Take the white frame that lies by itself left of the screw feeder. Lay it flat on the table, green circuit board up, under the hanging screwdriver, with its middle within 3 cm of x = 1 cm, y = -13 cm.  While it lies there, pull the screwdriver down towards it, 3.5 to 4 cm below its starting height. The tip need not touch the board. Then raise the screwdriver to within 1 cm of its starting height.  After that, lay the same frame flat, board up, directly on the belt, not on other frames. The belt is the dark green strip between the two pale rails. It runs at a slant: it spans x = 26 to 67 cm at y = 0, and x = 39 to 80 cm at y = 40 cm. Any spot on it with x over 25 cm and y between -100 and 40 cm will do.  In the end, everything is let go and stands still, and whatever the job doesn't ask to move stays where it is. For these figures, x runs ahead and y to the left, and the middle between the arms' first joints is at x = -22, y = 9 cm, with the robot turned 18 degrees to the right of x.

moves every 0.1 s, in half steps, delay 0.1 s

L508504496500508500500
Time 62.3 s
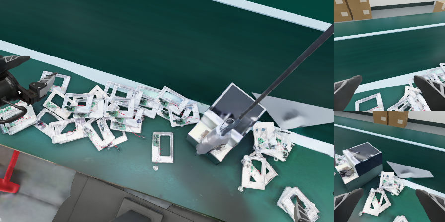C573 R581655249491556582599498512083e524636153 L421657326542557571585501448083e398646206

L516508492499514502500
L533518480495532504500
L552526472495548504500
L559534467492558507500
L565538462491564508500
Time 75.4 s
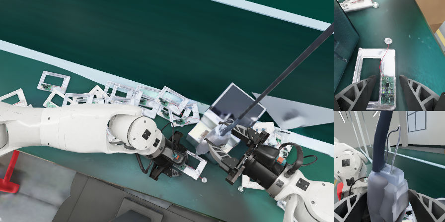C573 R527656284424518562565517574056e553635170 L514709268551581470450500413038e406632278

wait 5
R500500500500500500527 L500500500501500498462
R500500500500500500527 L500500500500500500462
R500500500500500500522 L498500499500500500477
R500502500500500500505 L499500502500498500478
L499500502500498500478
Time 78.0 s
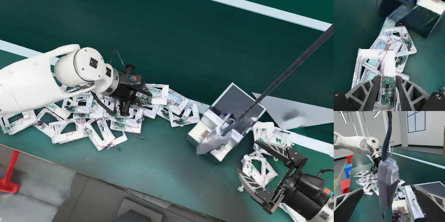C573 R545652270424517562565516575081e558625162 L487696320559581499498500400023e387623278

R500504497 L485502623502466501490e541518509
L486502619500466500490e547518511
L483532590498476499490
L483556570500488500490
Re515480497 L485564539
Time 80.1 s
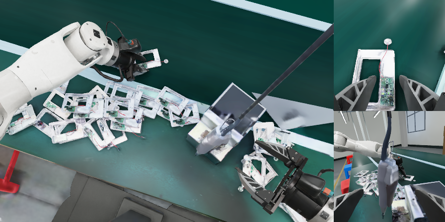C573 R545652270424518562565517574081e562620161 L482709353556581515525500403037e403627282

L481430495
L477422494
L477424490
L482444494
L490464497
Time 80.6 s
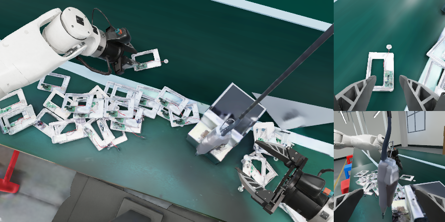C573 R545652270424518562565517574081e562620161 L476693351556581515526500403037e392622281

L497482498
L499490502
L502496501
L500496503
L500496503
hold
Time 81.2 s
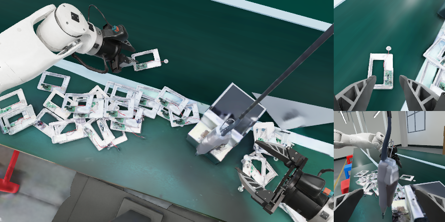C573 R545652270424518562565517574081e562620161 L475690351557581515525500403037e390621281

hold
hold
hold
hold
hold
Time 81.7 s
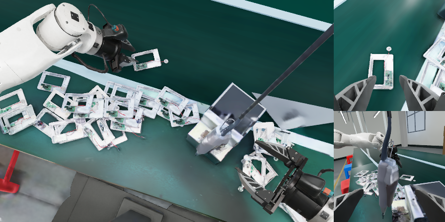C573 R545652270424518562565517574082e562620161 L475690351557581515525500403037e390621281

hold
hold
hold
hold
hold
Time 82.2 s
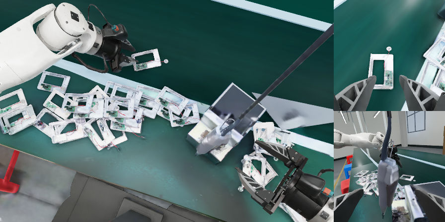C573 R545652270424518562565517574082e562620161 L475690351557581515525500403037e390621281

hold
hold
hold
hold
hold
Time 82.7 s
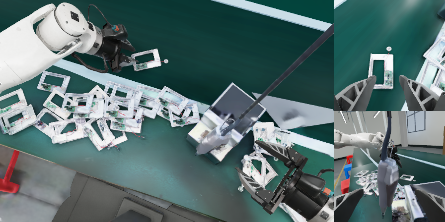C573 R545652270424518562565517574082e562620161 L475690351557581515525500403037e390621281

done
